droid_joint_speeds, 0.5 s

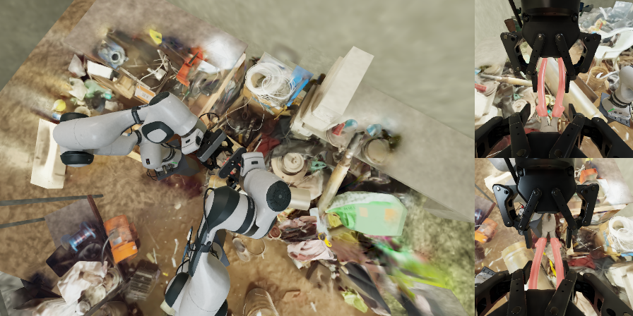R joints 45 -1 -9 -76 23 80 -75, 364 35 620, -17 36 -92, 91 42 0, 59. L joints -16 -46 -7 -130 -40 118 50, 347 75 613, 32 -67 -67, -90 -44 1, 72. Camera 346 -29 1394, 6 13 -99, 91 -41 0

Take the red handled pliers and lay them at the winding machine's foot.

[0.00, 0.00, 0.00, 0.00, 0.00, 0.00, 0.00, 0.79, -0.01, 0.00, 0.00, 0.00, 0.00, 0.01, 0.00, 0.19]
